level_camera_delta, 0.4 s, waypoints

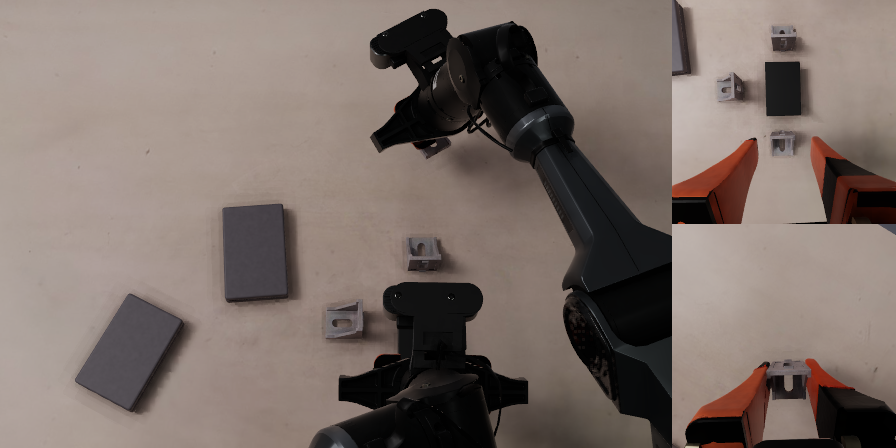R 101 827 450, -14 96 24, 86 0 52, 35. L 89 799 159, 6 94 35, 100 -5 -3, 52. Camera 899, 0 93 37, 100 0 0

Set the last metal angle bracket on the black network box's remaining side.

R515482460495476498465 L470450537499500506501
